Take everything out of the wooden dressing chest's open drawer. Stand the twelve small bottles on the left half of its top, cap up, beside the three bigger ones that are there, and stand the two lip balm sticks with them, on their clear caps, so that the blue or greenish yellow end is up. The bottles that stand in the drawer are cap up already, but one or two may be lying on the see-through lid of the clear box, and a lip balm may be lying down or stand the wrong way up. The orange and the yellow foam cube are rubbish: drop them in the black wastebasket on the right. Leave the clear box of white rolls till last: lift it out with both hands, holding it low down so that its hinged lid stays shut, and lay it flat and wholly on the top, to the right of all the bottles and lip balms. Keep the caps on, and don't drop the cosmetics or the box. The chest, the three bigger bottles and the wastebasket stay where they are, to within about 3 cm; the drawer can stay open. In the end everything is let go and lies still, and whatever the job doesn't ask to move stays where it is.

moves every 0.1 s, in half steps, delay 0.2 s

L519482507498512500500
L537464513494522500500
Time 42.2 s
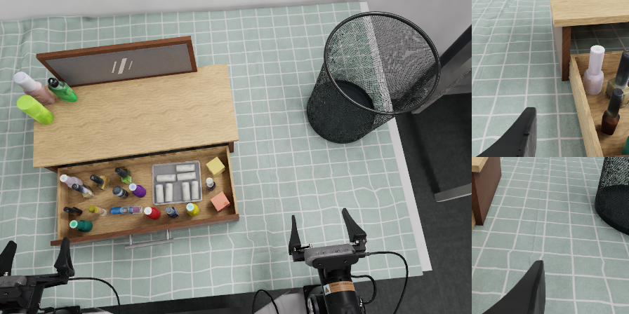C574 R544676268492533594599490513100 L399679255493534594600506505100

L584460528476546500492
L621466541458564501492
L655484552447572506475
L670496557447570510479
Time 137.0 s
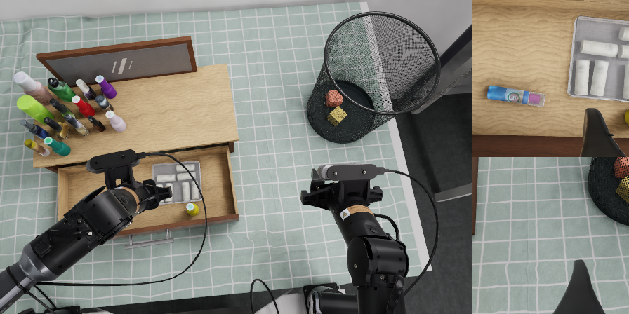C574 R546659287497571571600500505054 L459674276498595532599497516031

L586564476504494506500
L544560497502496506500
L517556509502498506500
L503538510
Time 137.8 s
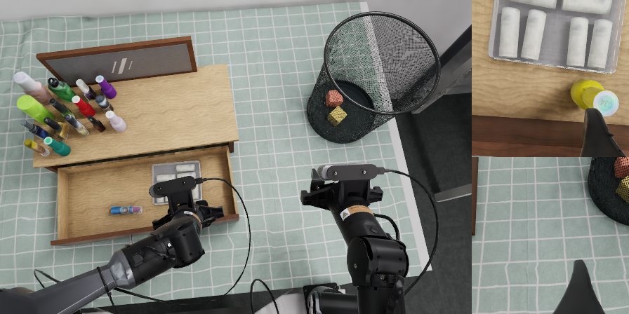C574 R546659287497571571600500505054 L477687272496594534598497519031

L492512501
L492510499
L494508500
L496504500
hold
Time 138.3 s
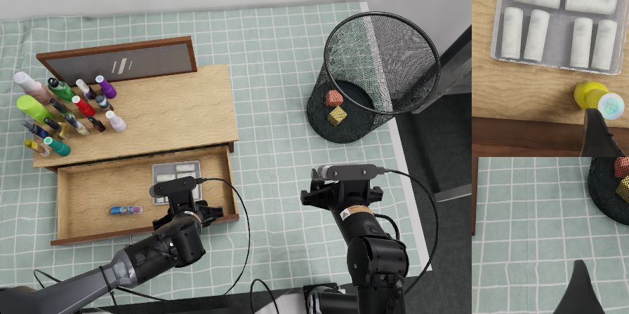C574 R546659287497571571600500505054 L476688272494594534598499519031

hold
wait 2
L497518508
L495536514
L495542514
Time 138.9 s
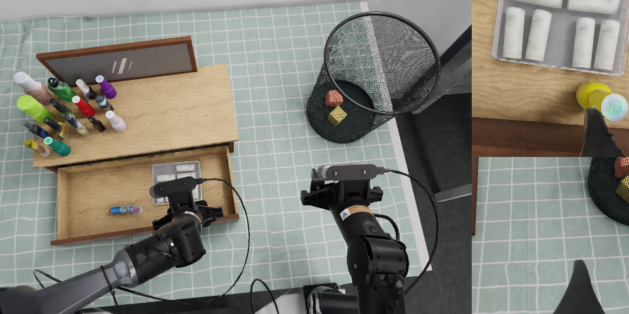C574 R546659287497571571600500505054 L475689272493594534598500519031

L499538516
L501520510502500498469
L502508506502500498469
L502500502500500498483
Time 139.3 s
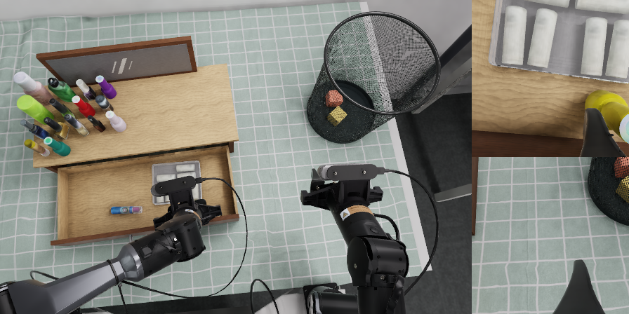C574 R546659287497571571600500505054 L475695274493594534598501519017

L502500502500500498484
L500478502500502498484
L498456502500500500484
L469424518
L439398532
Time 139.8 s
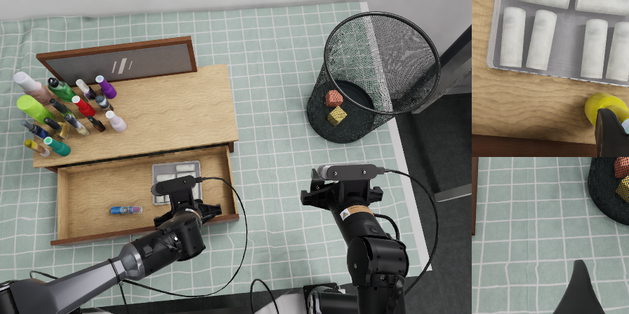C574 R546659287497571571600500505054 L475695274493594534598501519016

L402394551500496498490
L381400559
L369412564500496498490
L365420564
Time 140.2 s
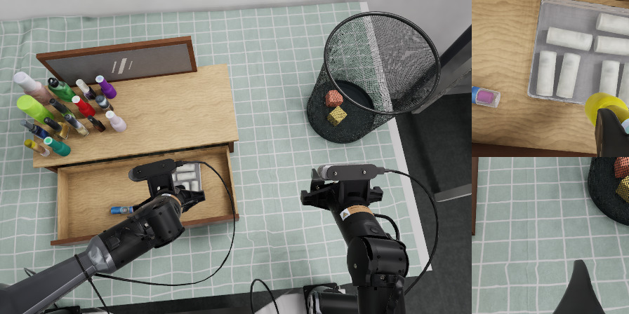C574 R546659287497571571600500505054 L461680282492593535598500522016

L363426564500498498490
L365428564
L365432566500498498490
L367436566
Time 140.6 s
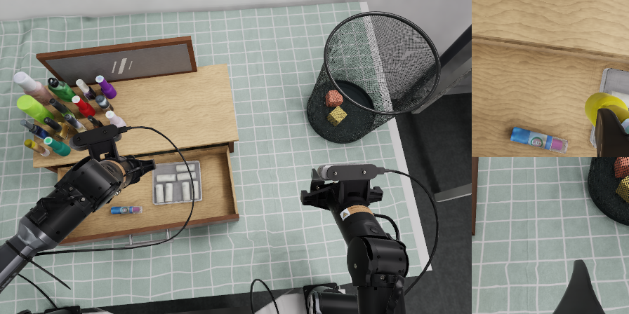C574 R546659287497571571600500505054 L438670295491594534597500525016

L387454556
L408472545502502498490
L450506526
L483526515
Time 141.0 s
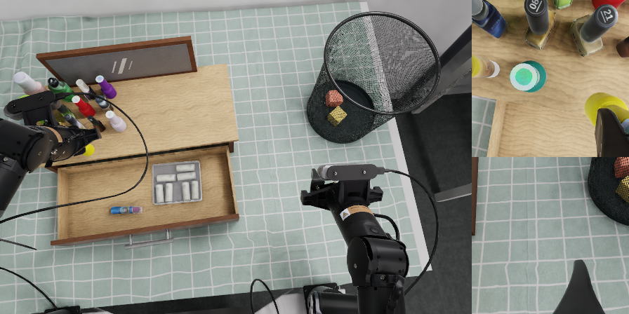C574 R546659287497571571600500505054 L415662305489593534596501528016

L503520508
L508510505
L508500503
L508496503
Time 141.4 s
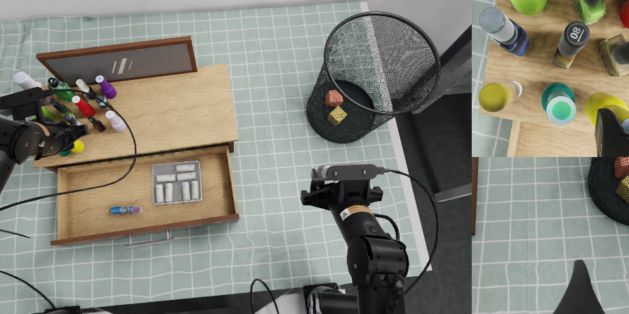C574 R546659287497571571600500505054 L412666306489594533596501528016

L508496503
L506496502
L504496502
L504496502
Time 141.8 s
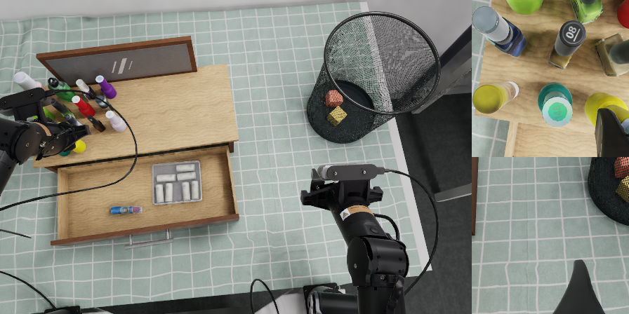C574 R546659287497571571600500505054 L413666306491594534596500527016

L502496502
hold
hold
hold
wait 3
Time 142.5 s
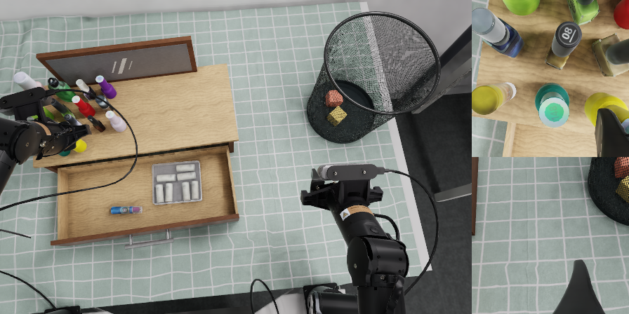C574 R546659287497571571600500505054 L413666307491594534596500527016

hold
L500510498
L500518496
L498524496
L498526494
L498520494498500502490
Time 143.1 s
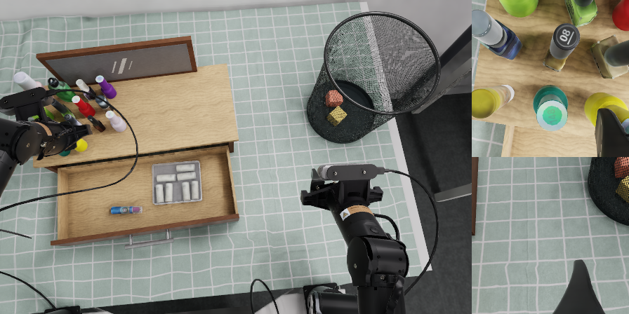C574 R546659287497571571600500505054 L414667307491593534597499526016

L498518494
L496512494498498500515
L496510496498498500515
L496506496498498502512
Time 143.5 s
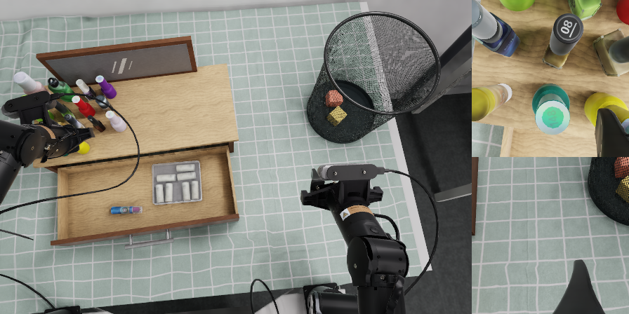C574 R546659287497571571600500505054 L414669306491594534597500526018

L498506496
L499484486498498500500
L500462478500496498500
L507456460501482486500
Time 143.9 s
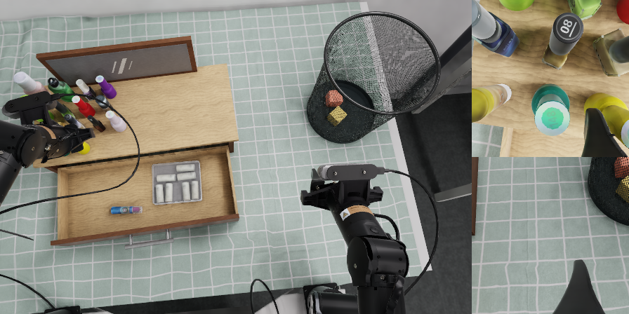C574 R546659287497571571600500505054 L414669306491594534597499526030

L514456445502470474500
L523494430491450459500
L524532420478436452500
L524558422466424449500
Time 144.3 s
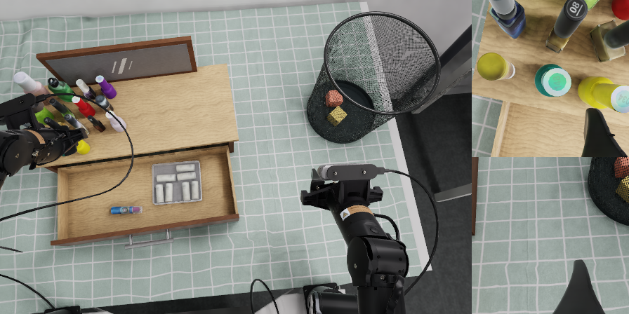C574 R546659287497571571600500505054 L416662300497593536592488538030

L519566429460418449500
L519564435457414453500
L519564437455414455500
L521568437449416460500
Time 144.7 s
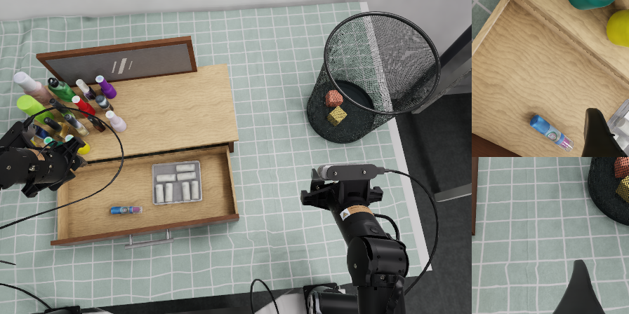C574 R546659287497571571600500505054 L419672290512597520561477576030

L521572437445418462500
L522576446442428470500
L524576452444440476500
L525570466461462485500
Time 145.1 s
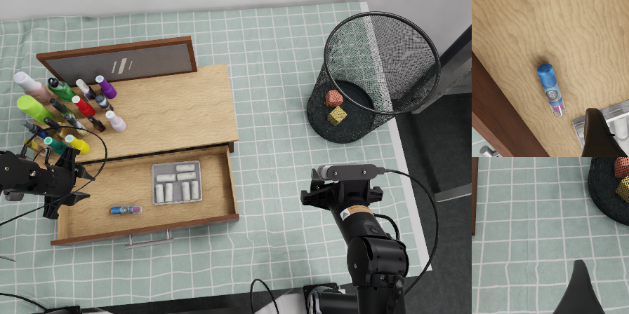C574 R546659287497571571600500505054 L422682282527596504517491598030

L524564474477482492500
L515542483488492497500
L509524491494496498500
L507512490494498500500
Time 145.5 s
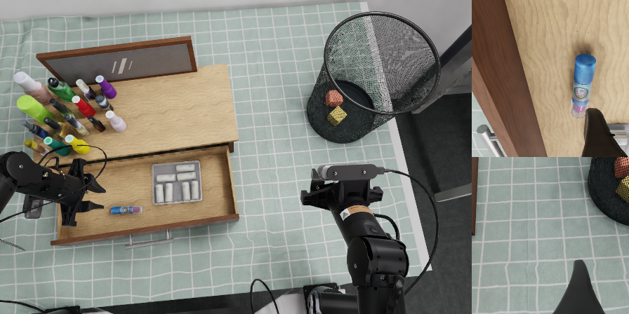C574 R546659287497571571600500505054 L424691279533594495500505600030

L507510488494500500500
L505510488494500500500
L505508488494500500500
L503508488494500500500
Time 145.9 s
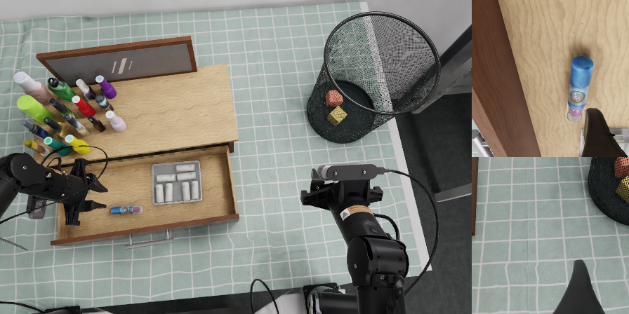C574 R546659287497571571600500505054 L425692279533594495500505600030

L503504492
L502502494
hold
hold
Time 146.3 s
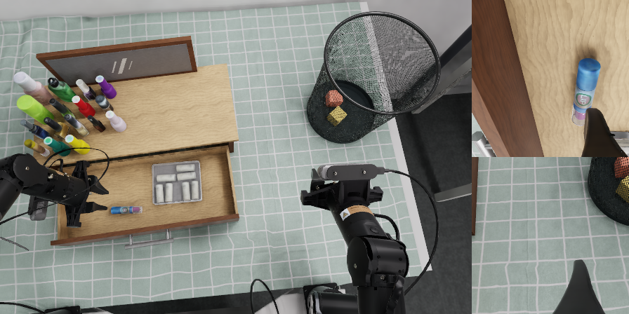C574 R546659287497571571600500505054 L425693278533594494500507600030

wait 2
L511526493488500505500
L519554485477500512500
L521564486477500512500
L515560493487500511500
L508544503498500506500
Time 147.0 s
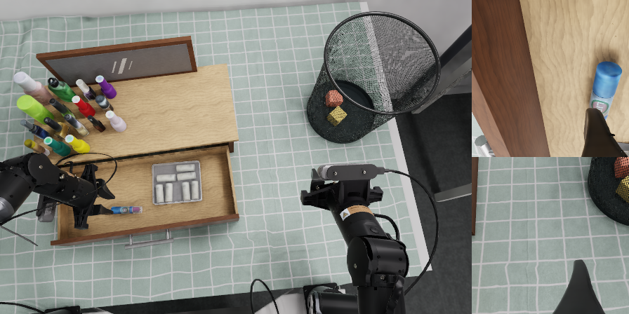C574 R546659287497571571600500505054 L428700274530594482499519598030

L506536504
L502522504
L500510506
L500504506
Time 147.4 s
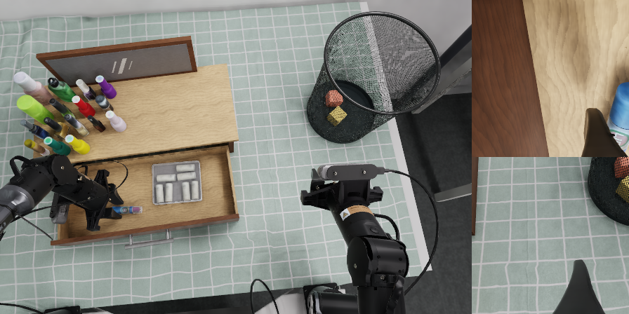C574 R546659287497571571600500505054 L430706273528594480499521598030

L500502506
L500502506
L500502506
L500500504
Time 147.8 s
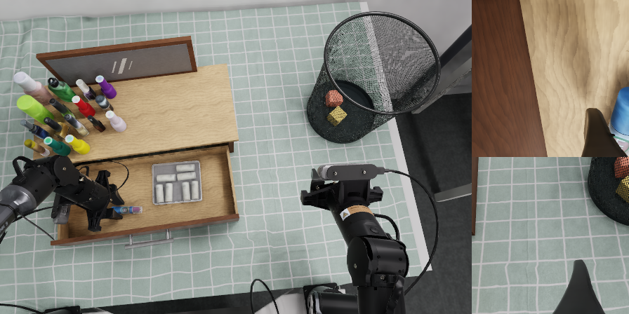C574 R546659287497571571600500505054 L430706274527594480498521598030

L500500502
hold
hold
L498498500500500500470
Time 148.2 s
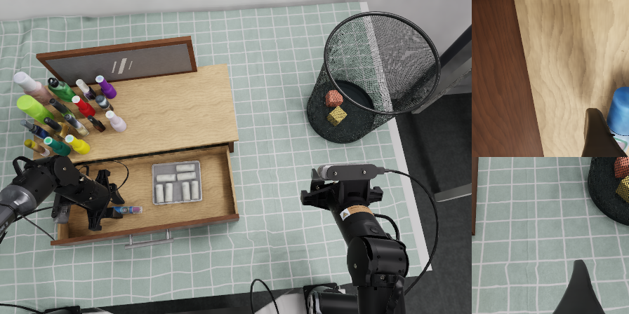C574 R546659287497571571600500505054 L430707274527594481498520598030

L498498500500500500470
L498498500500500500483
L498496500500500500484
L498478500506502500484
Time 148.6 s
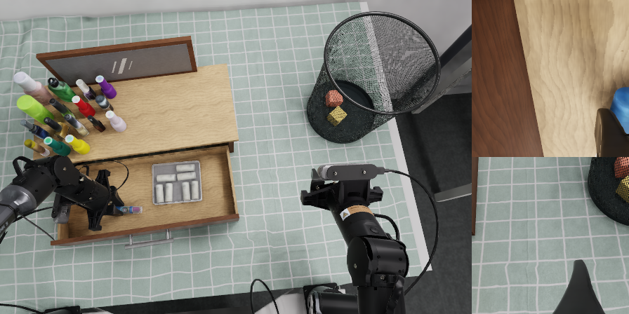C574 R546659287497571571600500505054 L430707274527594481498520598017

L500460502510504499490
L499440510536516495490
L497430516561526493490
L496428528581538496490
L497430542590540499490
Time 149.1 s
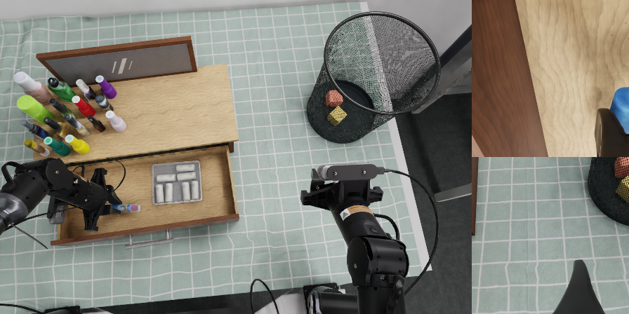C574 R546659287497571571600500505054 L429699274529596493505505600017

L496434550594544507490
L496436550593546513490
L496436552593546523490
L494436552592546531490
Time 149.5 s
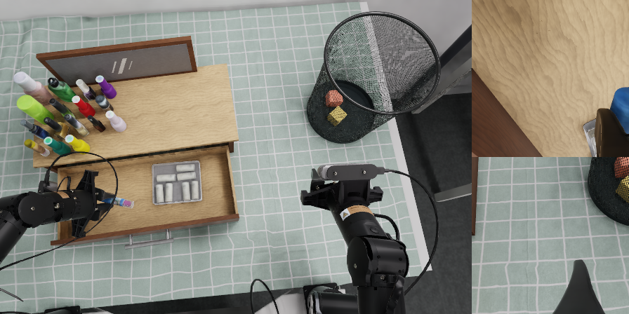C574 R546659287497571571600500505054 L429689280531590532529459586017

L492434554587544543490
L490434553587540549490
L492432556582536556490
L490430555581536564490
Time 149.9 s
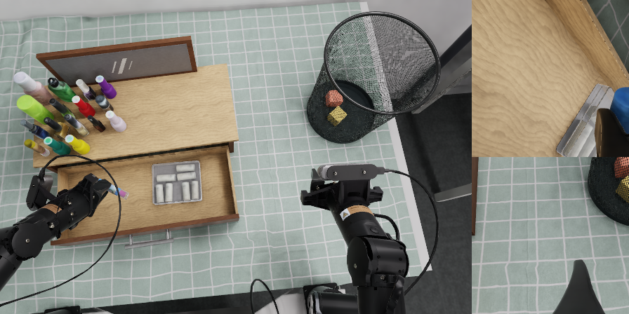C574 R546659287497571571600500505054 L428681287528573563558435550017

L492430554571528566490
L491442541552518552490
L487442543552512558490
L484440551553506568490
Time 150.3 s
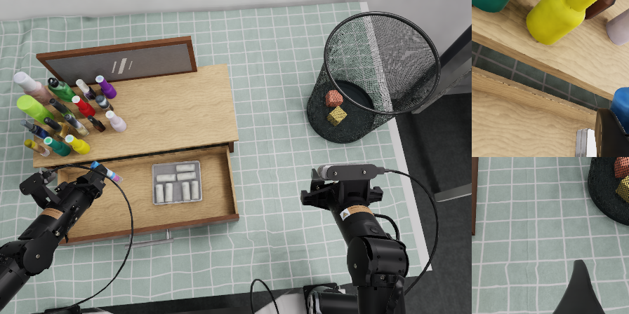C574 R546659287497571571600500505054 L428673294522553582584447512017

L483434561556506580490
L481442563547500574490
L483448563538494561490
L491476545523494540490
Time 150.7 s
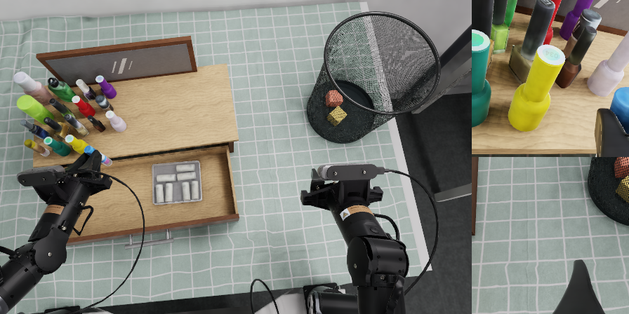C574 R546659287497571571600500505054 L425666302509536593598482498017

L494504528514496523490
L497508514507498509490
L501500508506500502490
L502492504
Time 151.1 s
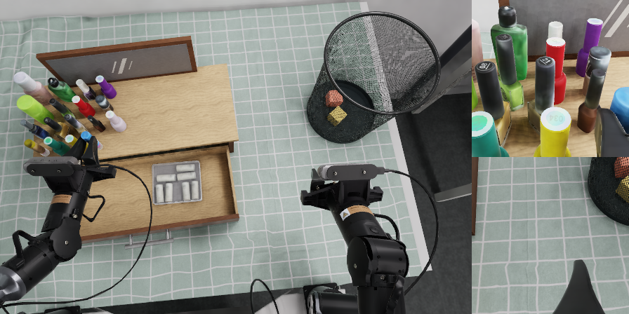C574 R546659287497571571600500505054 L424667307501530595600500498017

L500490504
L500490504
L500490504
L500492504
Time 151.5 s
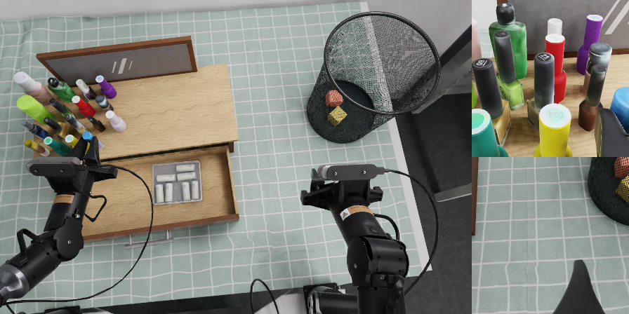C574 R546659287497571571600500505054 L424667307502529596600500498017

L500494504
L500496502
hold
hold
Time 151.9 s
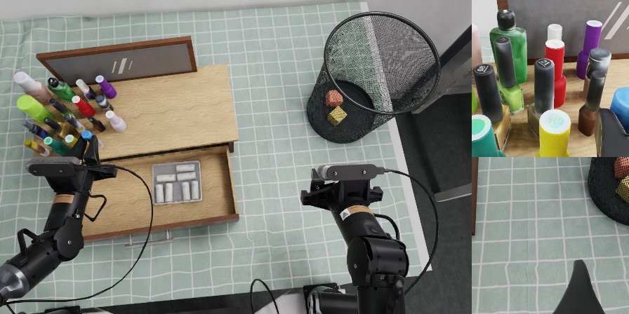C574 R546659287497571571600500505054 L424666307502528596600500498017

R482486503504498506500 L500508502
R465472505507496511500 L500518502
R417490512496492528500 L500522502
R376510517483488541500 L500524500
R348536521464500551500 L500522498
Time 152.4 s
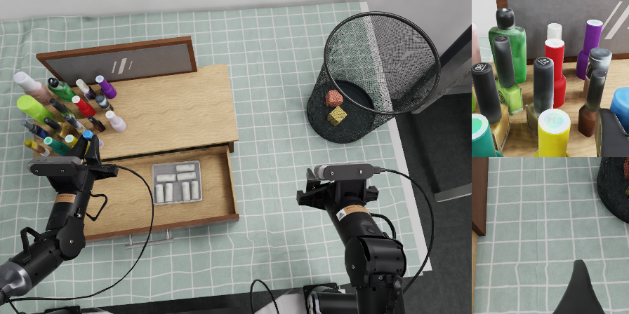C574 R540658287490570571600505508054 L425667308501527596600500498017

R340558524448512556500 L498518498
R338570524440530554505 L498512498500500502515
R340574524438538547505 L498508498498500502515
R338580524441544540500 L498508496498500502512
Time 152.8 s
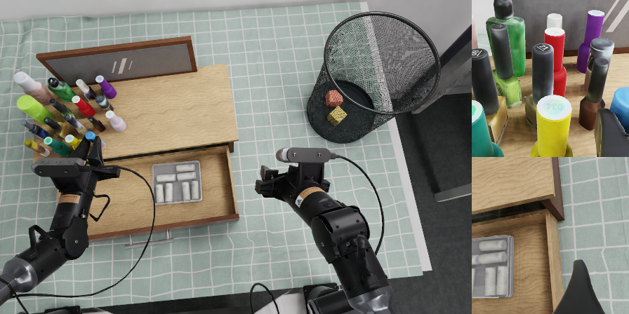C574 R515668290471581551594534501056 L425669308501526596600500499018

R340580526443546532500 L498506496
R360580522454540523500 L500502476
R380576519463532513500 L499494456
R421566514479520508500 L511496435485506481500
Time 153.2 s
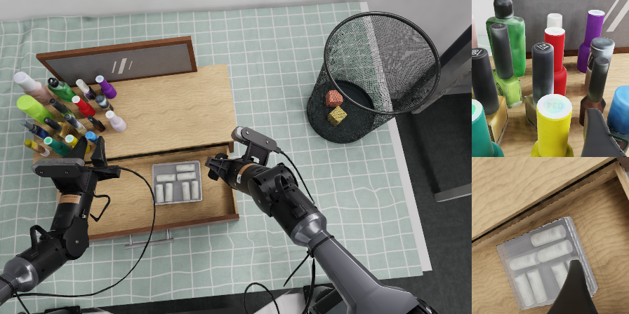C574 R489683294466589530583544466058 L425670307502527596600501498030

R449556512490510505500 L518498423473510462500
R475532510498504504500 L539524429450514446505
R485512507 L557546438434516439505
R492498505 L566558455423514436506
